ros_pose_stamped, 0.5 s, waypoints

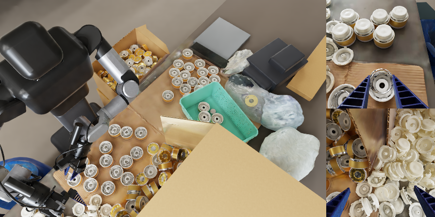R 434 -330 213, 77 19 -61, 25 -97 1, 103. L 236 -261 112, 7 -76 -64, -100 -9 0, 38. Camera 732 -133 1288, -30 34 -89, 75 66 0
right_pose: {position: {x: 0.4338, y: -0.3300, z: 0.2132}, orientation: {x: -0.890, y: -0.116, z: -0.439, w: 0.050}}
right_gripper: {position: 0.1034}
left_pose: {position: {x: 0.2356, y: -0.2605, z: 0.1120}, orientation: {x: 0.668, y: -0.613, z: 0.313, w: 0.284}}
left_gripper: {position: 0.0376}

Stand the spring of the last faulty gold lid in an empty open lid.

left_pose: {position: {x: 0.2411, y: -0.2551, z: 0.1205}, orientation: {x: 0.681, y: -0.595, z: 0.314, w: 0.288}}
left_gripper: {position: 0.0000}
